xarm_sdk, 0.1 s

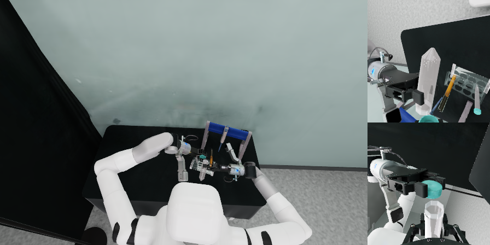R 348 -67 303, -4 99 11, 20 11 -97, 28. L 404 -47 325, 21 -64 -74, 10 77 -63, 33. Camera -94 24 1215, 63 4 -78, 9 -100 1
right.set_servo_cartesian([348.3, -66.9, 303.0, -83.7, -11.6, 1.2])
right.set_gripper_position(336)
left.set_servo_cartesian([404.1, -47.5, 325.1, -139.3, 13.1, -176.5])
left.set_gripper_position(403)

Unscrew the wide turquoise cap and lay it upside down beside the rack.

right.set_servo_cartesian([359.5, -63.2, 292.1, -87.4, -18.3, -1.2])
right.set_gripper_position(0)
left.set_servo_cartesian([429.9, -25.1, 310.3, -135.1, 8.2, -169.6])
left.set_gripper_position(0)
